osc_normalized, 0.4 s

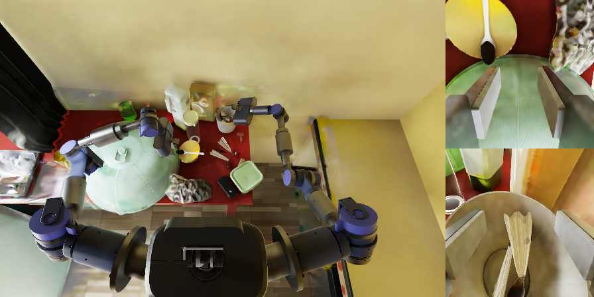R 743 -65 150, 32 79 -53, 94 -31 13, 57. L 470 199 213, -2 -14 -99, -100 4 1, 30. Camera -92 -32 1332, 46 -1 -89, 0 -100 1

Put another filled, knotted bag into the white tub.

[-0.294, -0.094, 0.336, -0.159, 0.101, -0.106, -0.24, 0.000, 0.000, 0.000, 0.000, 0.000, 0.000, 0.33]
